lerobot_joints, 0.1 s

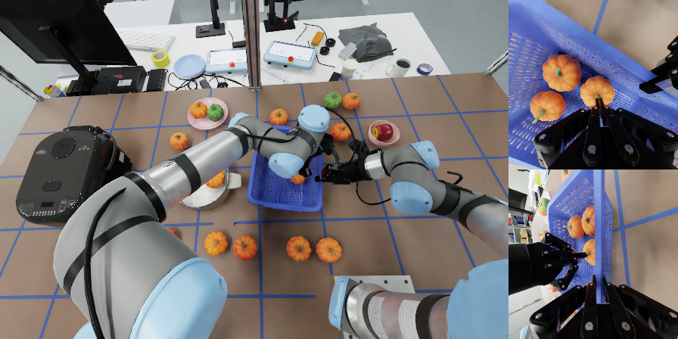R joints 66 -86 134 -125 -49 -19, 441 -229 104, 11 66 -74, -13 -73 -67, 14. L joints -127 -127 -79 -63 90 32, 493 -156 81, -1 0 -100, -94 -35 1, 4. Camera 158 -17 806, 43 3 -90, -2 -100 -5
{"right_j1.pos": 66.1, "right_j2.pos": -86.5, "right_j3.pos": 134.1, "right_j4.pos": -125.3, "right_j5.pos": -48.7, "right_j6.pos": -19.0, "right_grip.pos": 16, "left_j1.pos": -126.8, "left_j2.pos": -127.5, "left_j3.pos": -79.2, "left_j4.pos": -62.5, "left_j5.pos": 90.4, "left_j6.pos": 32.1, "left_grip.pos": 5}

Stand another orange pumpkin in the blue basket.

{"right_j1.pos": 66.1, "right_j2.pos": -86.5, "right_j3.pos": 134.1, "right_j4.pos": -125.3, "right_j5.pos": -48.7, "right_j6.pos": -19.0, "right_grip.pos": 0, "left_j1.pos": -126.8, "left_j2.pos": -127.7, "left_j3.pos": -79.2, "left_j4.pos": -62.4, "left_j5.pos": 90.4, "left_j6.pos": 32.1, "left_grip.pos": 1}
